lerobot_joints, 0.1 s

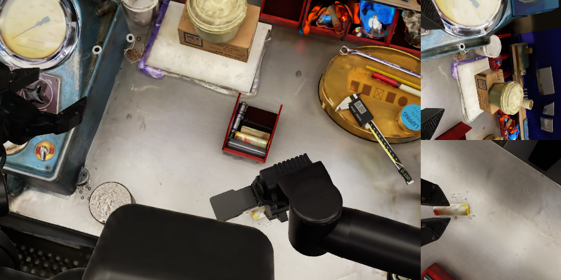R joints -54 -42 97 -120 30 48 71, 293 -100 65, 1 1 -100, 82 58 1, 17. L joints 20 7 28 -152 -14 69 -57, 371 319 271, 77 -26 -58, -30 -95 4, 103. Camera 71 -36 1156, 29 8 -95, 27 -96 0
{"right_j1.pos": -53.9, "right_j2.pos": -41.6, "right_j3.pos": 96.9, "right_j4.pos": -120.2, "right_j5.pos": 29.9, "right_j6.pos": 48.0, "right_j7.pos": 70.6, "right_grip.pos": 16, "left_j1.pos": 20.4, "left_j2.pos": 6.5, "left_j3.pos": 28.3, "left_j4.pos": -152.5, "left_j5.pos": -14.1, "left_j6.pos": 68.6, "left_j7.pos": -57.3, "left_grip.pos": 100}

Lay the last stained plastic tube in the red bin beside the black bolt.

{"right_j1.pos": -52.2, "right_j2.pos": -40.3, "right_j3.pos": 97.4, "right_j4.pos": -116.2, "right_j5.pos": 29.4, "right_j6.pos": 46.2, "right_j7.pos": 68.3, "right_grip.pos": 29, "left_j1.pos": 20.4, "left_j2.pos": 6.5, "left_j3.pos": 28.3, "left_j4.pos": -152.5, "left_j5.pos": -14.1, "left_j6.pos": 68.6, "left_j7.pos": -57.3, "left_grip.pos": 100}
